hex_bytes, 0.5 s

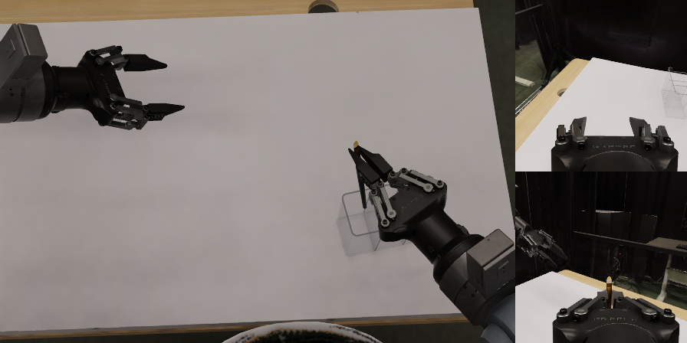R 117 923 399, -55 25 80, 82 -3 58, 6. L -112 960 507, 76 57 31, 38 0 -93, 63. Camera 1161, 0 93 38, 100 0 0

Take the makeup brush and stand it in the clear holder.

5417F78B1800800803FFF7FE7FB7FB800800800618
